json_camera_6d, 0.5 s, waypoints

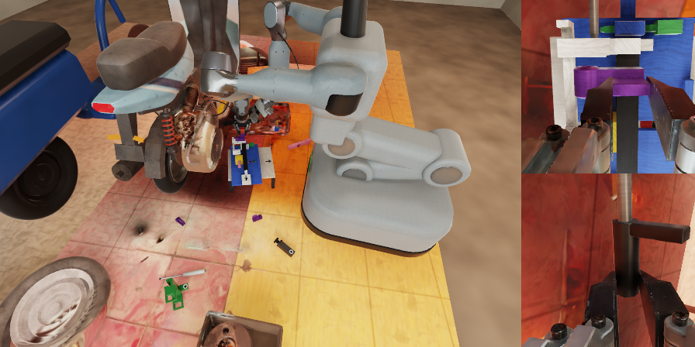R -130 -285 1489, -76 44 47, -64 -45 -62, 15. L -93 -200 1340, -4 45 89, 99 -7 8, 22. Camera 1126, 0 -65 -76
{"right": {"position": [-0.130, -0.285, 1.489], "rotation": [0.062, 0.773, -0.632, -0.642, -0.454, -0.618], "gripper": 0.015}, "left": {"position": [-0.093, -0.200, 1.340], "rotation": [-0.094, -0.891, 0.444, 0.995, -0.067, 0.077], "gripper": 0.022}}

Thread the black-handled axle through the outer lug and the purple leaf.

{"right": {"position": [-0.130, -0.280, 1.484], "rotation": [0.063, 0.773, -0.631, -0.642, -0.453, -0.619], "gripper": 0.000}, "left": {"position": [-0.093, -0.200, 1.339], "rotation": [-0.094, -0.892, 0.443, 0.995, -0.066, 0.078], "gripper": 0.000}}
